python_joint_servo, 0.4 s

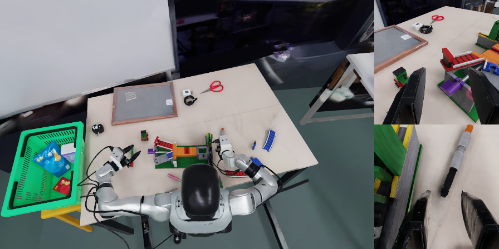R joints -33 -50 40 -18 91 36 -52, 331 -125 46, 70 10 -70, 15 -99 1, 32. L joints 30 100 -14 13 -104 -37 -63, 265 289 171, 73 -66 -17, -66 -75 3, 42. Camera -153 31 1095, 51 2 -86, -1 -100 -2
right.servo_j([-0.582, -0.871, 0.696, -0.317, 1.581, 0.621, -0.908])
right.gripper.move(0.032)
left.servo_j([0.517, 1.738, -0.252, 0.230, -1.816, -0.648, -1.093])
left.gripper.move(0.042)

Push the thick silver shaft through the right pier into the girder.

right.servo_j([-0.582, -0.871, 0.706, -0.303, 1.577, 0.623, -0.909])
left.servo_j([0.512, 1.740, -0.233, 0.245, -1.802, -0.639, -1.090])
